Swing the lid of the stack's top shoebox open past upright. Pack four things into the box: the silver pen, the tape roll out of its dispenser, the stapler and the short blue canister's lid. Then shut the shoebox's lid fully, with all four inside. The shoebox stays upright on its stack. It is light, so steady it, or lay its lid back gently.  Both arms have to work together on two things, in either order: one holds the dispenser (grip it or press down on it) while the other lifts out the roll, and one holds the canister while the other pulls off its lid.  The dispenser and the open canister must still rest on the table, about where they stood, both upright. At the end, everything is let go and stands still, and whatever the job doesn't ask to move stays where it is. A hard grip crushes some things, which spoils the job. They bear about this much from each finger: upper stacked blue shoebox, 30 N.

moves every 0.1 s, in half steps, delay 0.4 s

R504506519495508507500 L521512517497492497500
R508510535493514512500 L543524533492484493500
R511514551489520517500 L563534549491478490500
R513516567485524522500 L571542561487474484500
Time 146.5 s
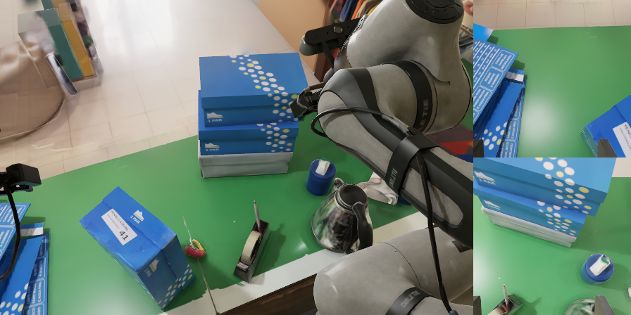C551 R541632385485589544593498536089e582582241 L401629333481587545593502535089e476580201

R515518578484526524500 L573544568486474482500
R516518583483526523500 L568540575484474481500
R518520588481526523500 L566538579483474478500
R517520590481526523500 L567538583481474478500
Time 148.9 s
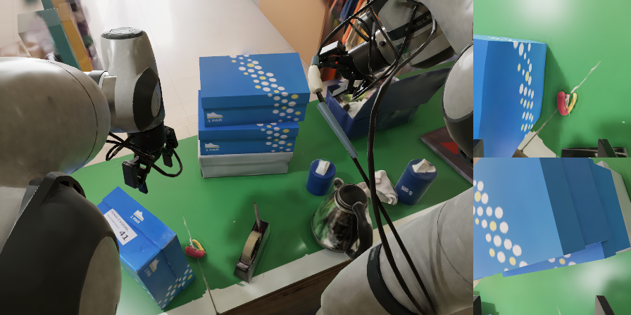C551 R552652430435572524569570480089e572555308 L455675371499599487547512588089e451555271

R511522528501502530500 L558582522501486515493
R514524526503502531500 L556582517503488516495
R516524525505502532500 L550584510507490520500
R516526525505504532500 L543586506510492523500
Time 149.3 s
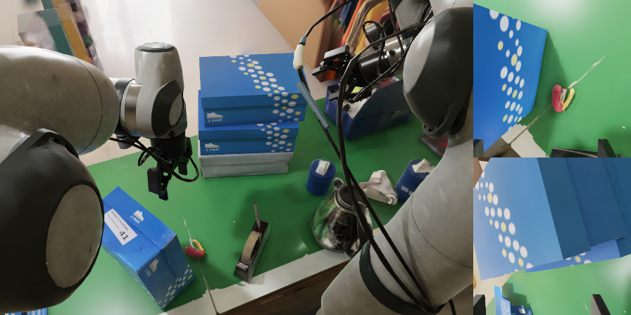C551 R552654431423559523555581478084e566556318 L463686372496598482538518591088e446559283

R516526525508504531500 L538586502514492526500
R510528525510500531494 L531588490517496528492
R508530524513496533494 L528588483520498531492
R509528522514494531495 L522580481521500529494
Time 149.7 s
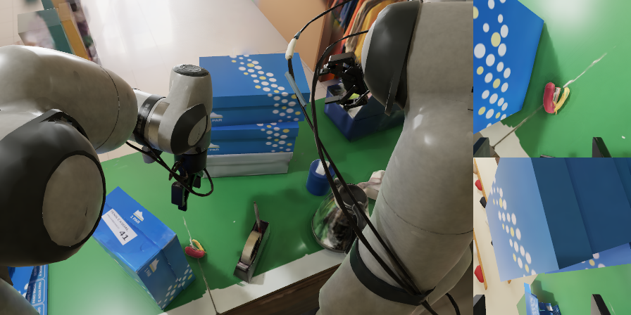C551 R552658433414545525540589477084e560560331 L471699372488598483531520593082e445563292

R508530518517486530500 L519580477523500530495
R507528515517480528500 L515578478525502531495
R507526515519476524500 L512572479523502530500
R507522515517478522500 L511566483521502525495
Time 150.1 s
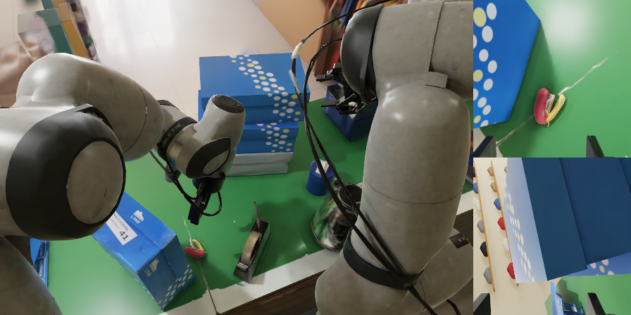C551 R553662435408530527525595481078e559567344 L475712369473596490528517594074e448567300

R507516515515482516500 L508554490516500519495
R506510513514486514500 L501544496513500516500
R506502513512488513500 L495534502510500512500
R507496511510490512500 L495526507508500512500
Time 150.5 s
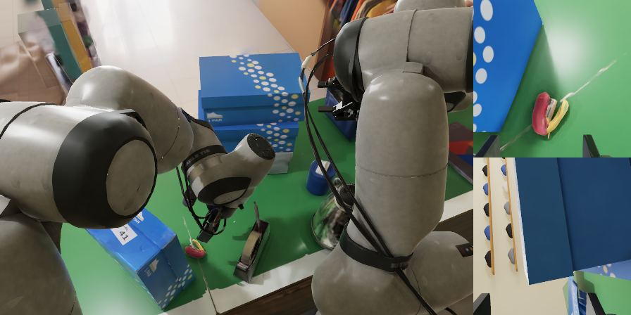C551 R553667435403517519515598489078e561576355 L478723363459591500527512596068e454571305

R507494511509492510500 L496520509509500510500
R509494510509494510500 L498518510509500510500
R507494509509494510500 L500516511509500510500
R508494507509494510500 L502516511509500510500
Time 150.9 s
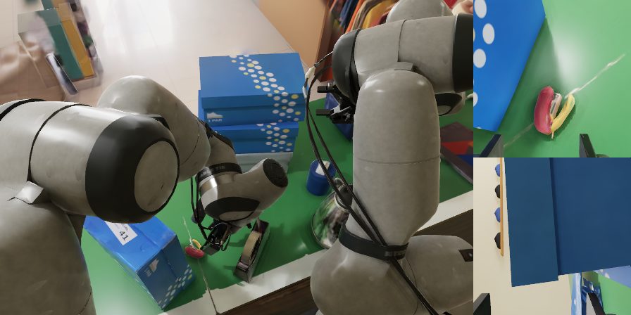C551 R552670435401512513511599494078e563583362 L478730360454589503527510596064e458575309

R506494507509496510500 L501514513507500509500
R506492507507496509500 L501510515507500509500e528512504
R506490507506498507500 L500504517506500507500e525508503
R508488507506500507500 L500500517506502507500
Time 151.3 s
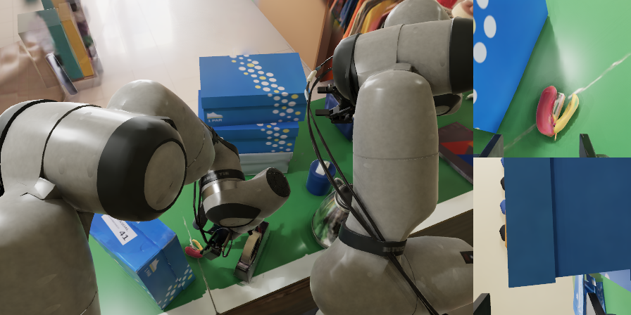C551 R553671435401509510509600496078e564586364 L478733359452588505526509596064e459577310

R508486507506500507500 L503498516505500504500
R506488507504500506500 L503498514
R505494504 L501498515
L502498511
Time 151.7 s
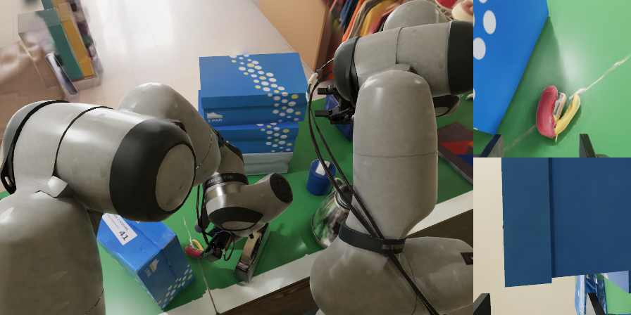C551 R553671435401507508507600497078e565588365 L478734359450586506526509596064e461578311

L502500507
hold
hold
hold
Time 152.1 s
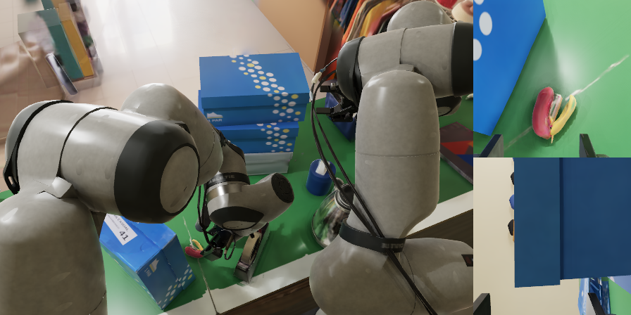C551 R554669436400505508505600499078e567588365 L478734361450586507526508596064e462578311

hold
hold
hold
hold
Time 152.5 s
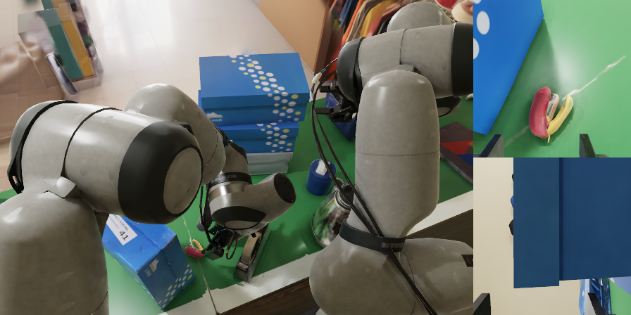C551 R553670436400504508504600499078e567589366 L478734361449586507526507596064e463578311

hold
R488498519501492498500 L488522504
R477494538501482498500 L474542507
R466492556498474499500 L465564508
R463494563496468499500 L465578508
R470496551494474498500 L469584510e515552540
R480494537494482498500 L470586510e520554538
R490490522494490500500 L484560509
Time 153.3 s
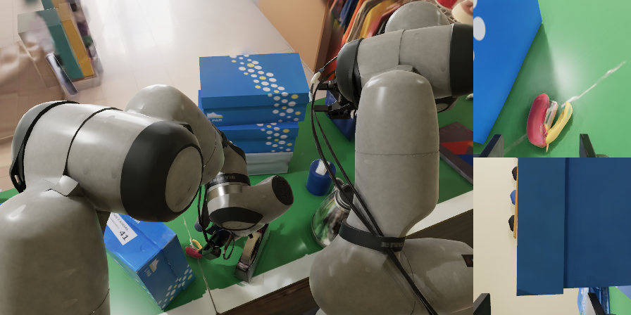C551 R551668439400505503505600502078e567591367 L474737362447584508526507596064e463581313

R495482513493496502500 L499536508
R497470507487498501500 L511516506501502496460
R497460503481500499500 L515504506503502497460
R495440502471502498500 L514502503501502496460
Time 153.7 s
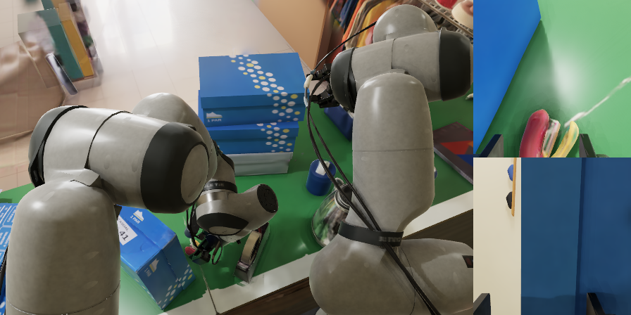C551 R545667446401506492506600503078e566596370 L467748363447585507525508596064e464587318

R495424502463504497500 L510502502501502496460e521496491
R494408504455504496500 L507502498500500496460e522496491
R492402505448504495500 L506502496500500496460
R481400506446504495500 L510472502497498497460
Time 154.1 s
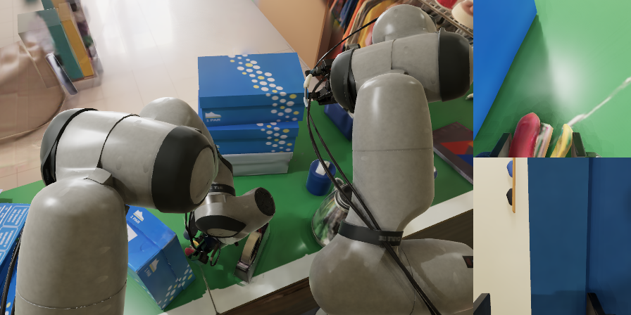C551 R545664446401505490506600496078e567595370 L468750364447584508526508596042e466589319

R472404506445504494500 L514442509497498497460
R473430503458504497500 L515418516
R477456500475504499500 L515406523
R483480500485504499500 L511408517e492442452
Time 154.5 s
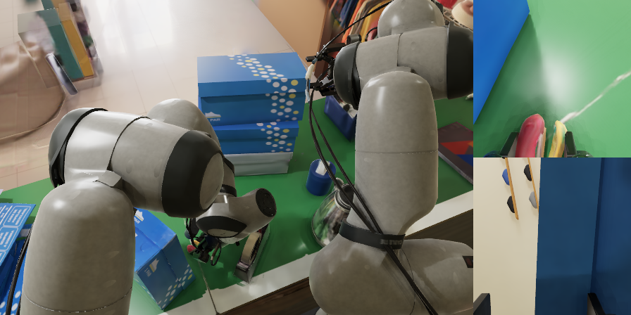C551 R545652448401505490508596475078e567591367 L469750365447585509527506596040e468588318

R487492499489504500500 L502428501e496454460
R490494498492504499500 L497440492494502504490
R490494498492504499500 L492448486494502504490
R492494499494504500500 L490452488494500504490
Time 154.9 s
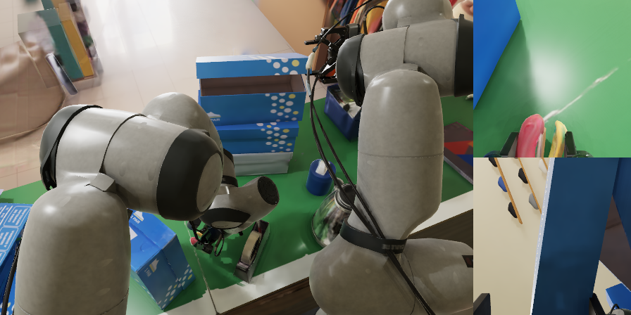C551 R542644448401505489509592462078e566587365 L472741370450586510526504596040e468584315

R493492502 L490452488494500504490
R495494502 L490454488494500504490
R497496501 L490456486493500506490
L491458484492500505490
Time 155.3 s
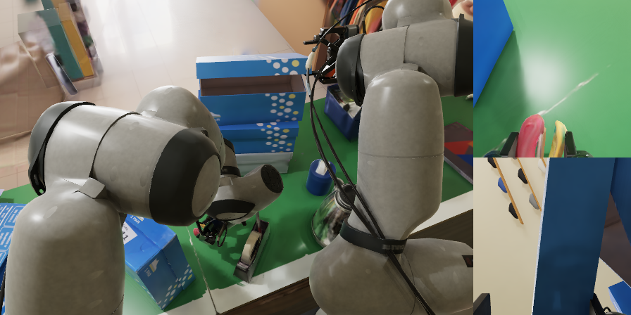C551 R542644448401505490509591459078e566587364 L474736372450586510526504596040e467581312

L493460485492500503490
L493464485492502503490
L492468482494502504490
L493472480494500504490
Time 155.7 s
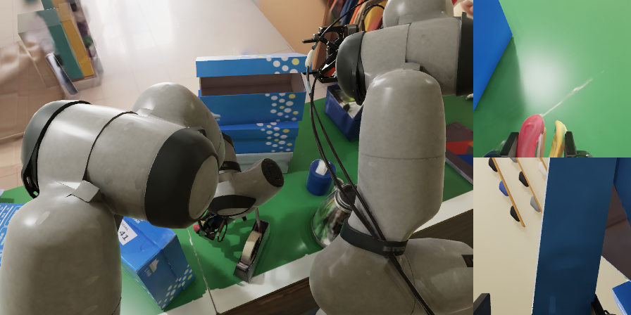C551 R541643448401505491508590458078e566585363 L474732373450586510526504596040e467579310

L491476478492500503490
L491478478492500503490
L491478478492500503490
L491478478492500503490
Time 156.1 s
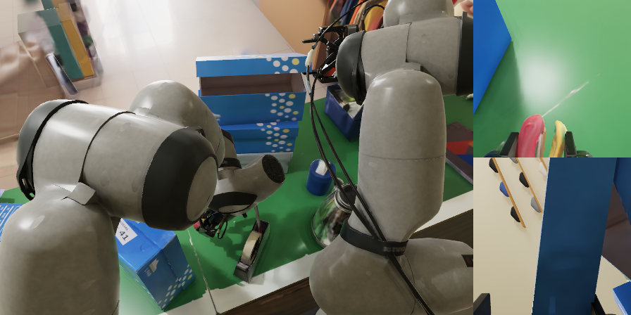C551 R541643448401505491508590458078e566585363 L474731374450586511526503596040e467578310

L492480482495500502490
L493486489
L494492493
L496498499
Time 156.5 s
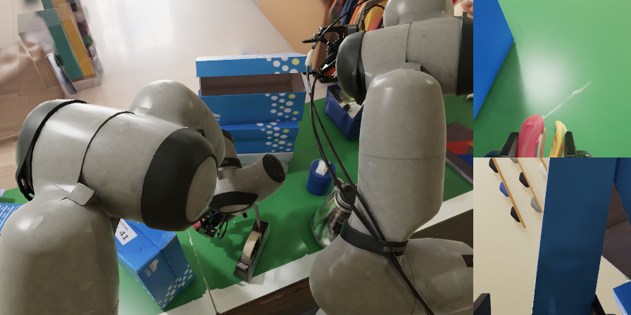C551 R541643448401505491508590458078e566585363 L474730373449586509526506596040e466577309

L498504499
L502504501
L504504501
L503504503
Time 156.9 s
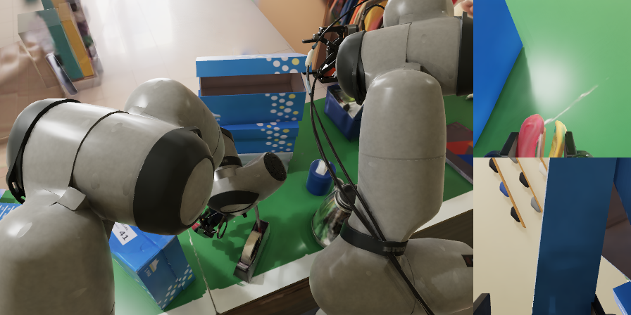C551 R541643448401505491508590458078e566585363 L473727371449585508526507596040e466576307

L503504503
L501504503
L501504503
L501504503
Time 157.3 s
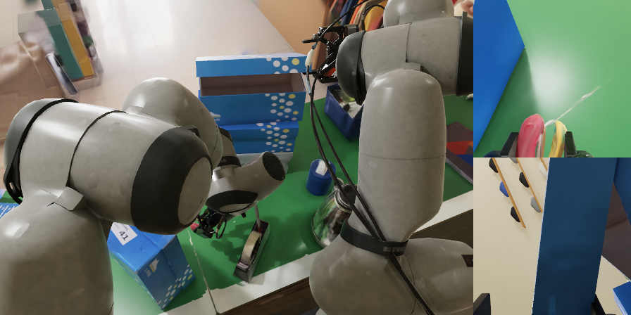C551 R541643448401505491508590458078e566585363 L473727371449585508526507596040e465575307

L501504503
L501504503
R494474511485504499500 L505466526501506498490
R488446519469508497500 L510430547500514496490
R485426533455512496500 L511394566498524493490
R483412539448514495500 L506368575499530491490
R483416539450514496500 L501368566498532493490
R487428536452512497500 L497378554498530493490
R489440534456510498500 L499396542497528492490
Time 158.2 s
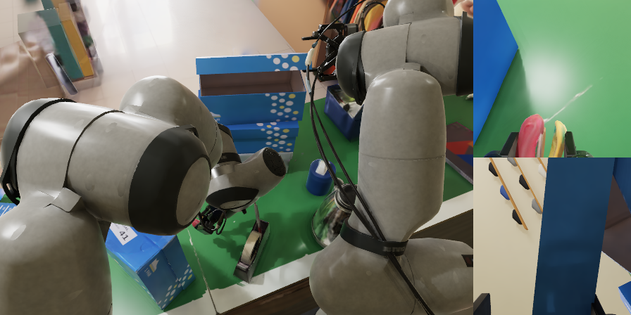C551 R541640451400505493508585448078e565584363 L474722376451587510532507595040e464573305

R490450537455510500500 L503406537496526494490
R493456542457510501500 L507410537497526492490
R494458543457510501500 L509412540498526493490
R499466547459510502500 L512410543498528493490
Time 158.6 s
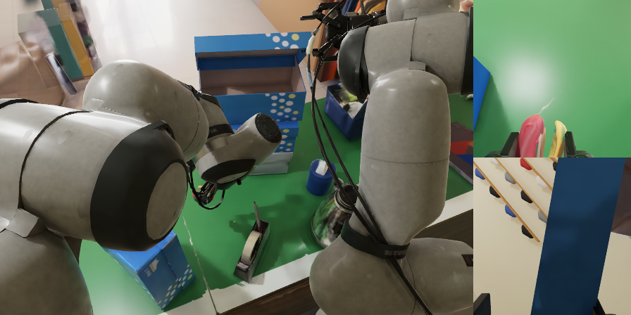C551 R539630457400506497506572430078e565582361 L475704386457589516546506589040e460567298

R502474552459512502500 L515410546498528495490
R505482553459512502500 L516412547498528495490
R505496555459510502500 L521414551498530495490
R504508557459510502500 L525416552497532497490
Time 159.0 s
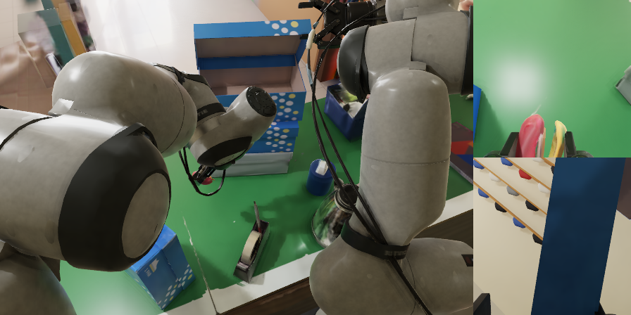C551 R538624463400505501503557418078e565582361 L476692392462590520557506582040e457563292

R504514557459510502500 L525420552497532497490
R502532556458510503500 L528424556496534499490
R502548556456510503500 L531428559496538499490
R502552552460510504500 L530436556496536499490
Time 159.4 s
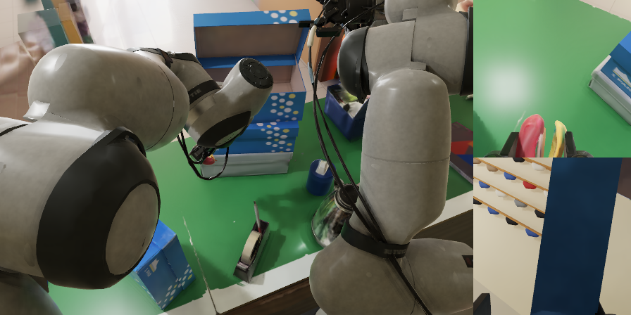C551 R538622471400505506497541409078e566584362 L479680399469592524569504573039e456561289

R501554549460510504500 L534442562496536500490
R501550548459512506500 L538448570494536500490
R502544546462512505500 L541456573494534500490
R503538544461512507500 L541464584492534499490
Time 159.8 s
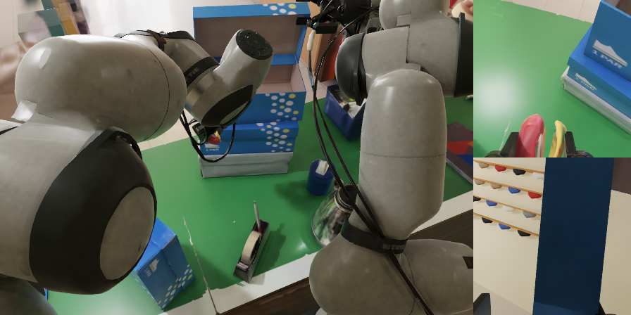C551 R537628478401506510491523403078e566589366 L484669407475592529581503559039e456561288

R503532544461514507500 L541470590492536499490
R502528541461514507500 L539474594492536499490
R502526541460512509500 L537478600493536497490
R501524543458512510500 L536480603491538496490
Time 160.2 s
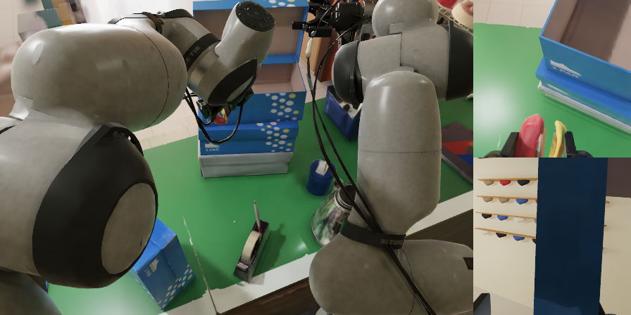C551 R537636485401506515485505401078e566593369 L489660416480593532590504543039e456562291

R502520539460512509500 L532484596491534495490
R502518535465510508500 L531492599491538495490
R501514530469508508500 L531500606491540495490
R502510524476506506500 L527504592493534495490
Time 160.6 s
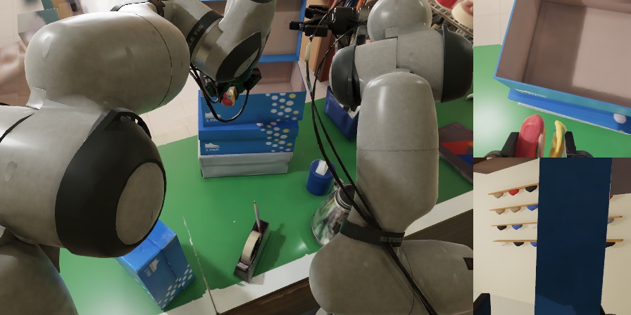C551 R537640490402505521479486403078e566596370 L494655427487594532597505525039e456567299

R502510522478504507505 L527524592494532493490
R501508520478504507505 L527540592492532493490
R501508520481504506500 L524548588492532493490
R500510522479506505500 L519566580494522493490
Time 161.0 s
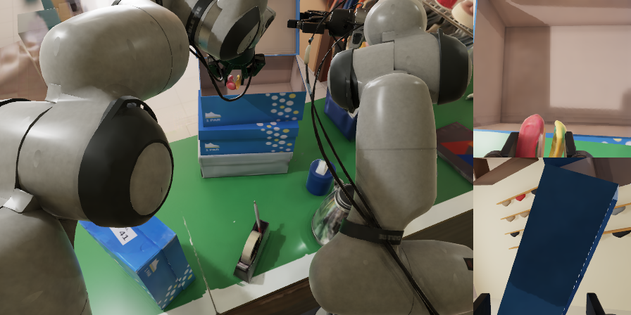C551 R537643495403506524475472407078e566599372 L498653439494595531600504507039e456574308

R500510522478506507500 L515582568496514494490
R500506517483504506500 L511566549498508495490
R500506517483504506500 L510570542
R500508517483504506500 L512572543
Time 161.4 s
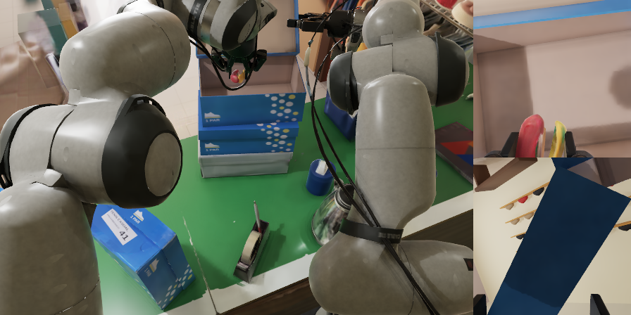C551 R536645497404506526474464410083e567601372 L501659449500596528600502491039e456584318

R501506515485502505500 L509552538
R501504513486502503500 L509558540
R499504513488502504500 L507558539506502502490
R499502513488502504500 L506558541506502502490
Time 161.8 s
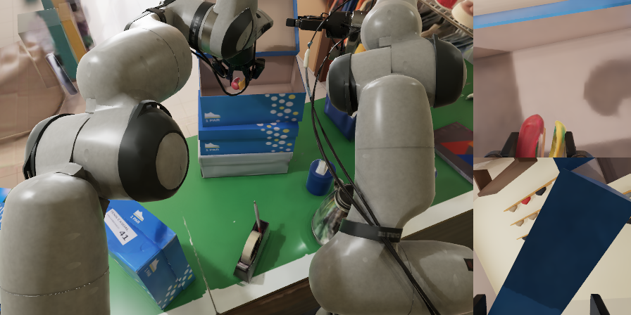C551 R536646499404506528473457414083e567602373 L501670453503597525599500489039e457593324

R501502509490502503500 L503544537507502505490
R501500509492502503500 L501538537507502505490e521542517
R502500507492502503500 L500532534507502505490
R502500507493502502500 L501530532507500505490
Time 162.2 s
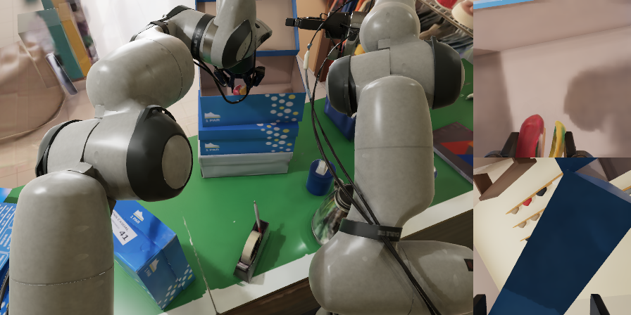C551 R536647500404506528473453416083e567603374 L503678455505597524599498489039e457598327

R502502507493502502500 L504528529506500502490
R502502505493502502500 L503526527506500502490
R500502504 L503524527
L503524527
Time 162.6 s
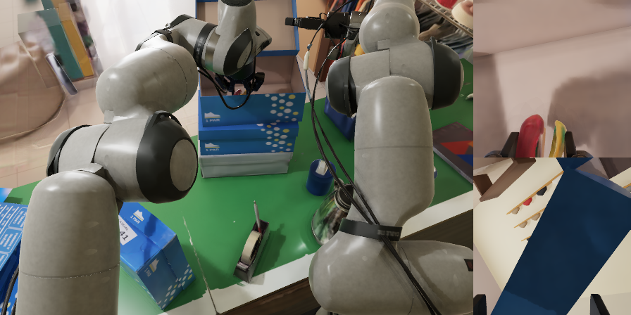C551 R536648501404506528473452417083e567604374 L502684457504597525599499488039e459602329

L503524527
L502520524
L502514522
L500508522506502502490
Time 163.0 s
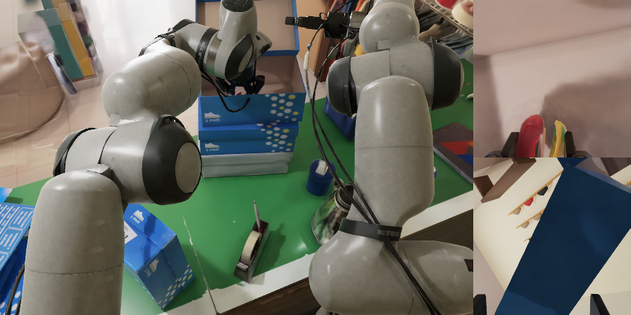C551 R536648502404506529472449418083e567604374 L503687458503597525599500489039e459605329

L501504520506502502517
L501504520506502502517
L501506520506502502517
L501506515504502501511
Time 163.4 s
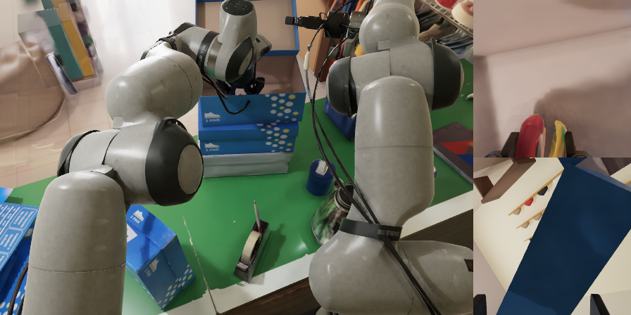C551 R536648502404506529472449419083e567604374 L503688458504597525599499489039e460606330

L502506511
L500504506
hold
hold
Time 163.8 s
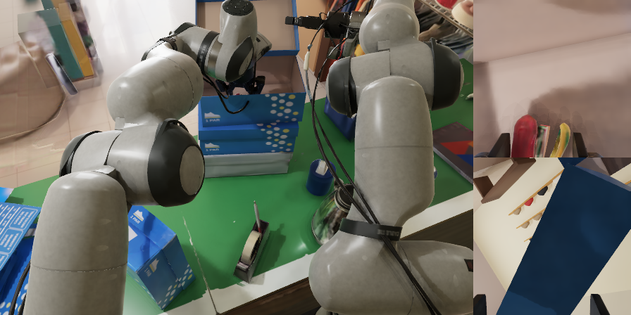C551 R536648502404506529472449419083e567604374 L503689460503596527599500488056e460607330

hold
hold
hold
L500500496
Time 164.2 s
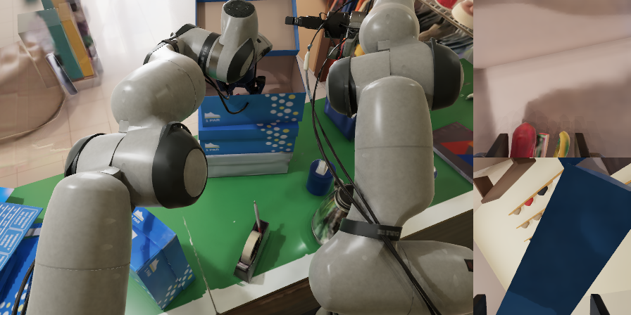C551 R536648502404506529472449419083e567604374 L503689461503596528599501488056e461609331

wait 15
L501496498
R526498488501498498500 L499468491
R552496477503496497500 L496440481
R570494469504494495500 L494422476
R570488450512490490500 L492408469
R561486435520488482500 L491406462
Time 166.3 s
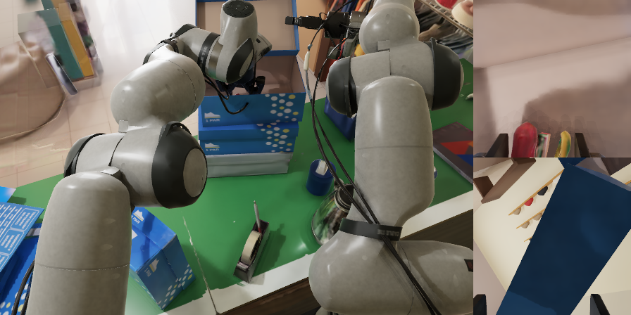C551 R536648502405506529472449419083e568604374 L503689461503596527599500488056e461607330

R547484428523488479500 L491414460
R526478424526488476500 L489418455
R511476419526488476500 L487420450
R503476420526488478500 L487424450
